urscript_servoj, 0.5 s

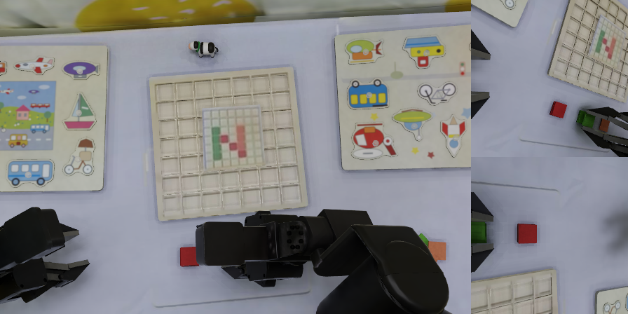R joints 1 -29 52 -129 38 56 63, 210 5 35, -1 50 -87, 100 1 0, 24. L joints 39 24 8 -138 -35 30 -76, 219 220 71, 17 -48 -86, -94 -34 0, 35. Camera 158 5 837, 23 -1 -97, -4 -100 0
servoj([0.0183, -0.5078, 0.9162, -2.2456, 0.6691, 0.9731, 1.0920]) # right
rq_move(198) # right
servoj([0.6726, 0.4234, 0.1368, -2.4116, -0.6064, 0.5285, -1.3269]) # left
rq_move(171) # left

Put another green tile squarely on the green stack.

servoj([0.0194, -0.4996, 0.9155, -2.2177, 0.6614, 0.9538, 1.0754]) # right
rq_move(215) # right
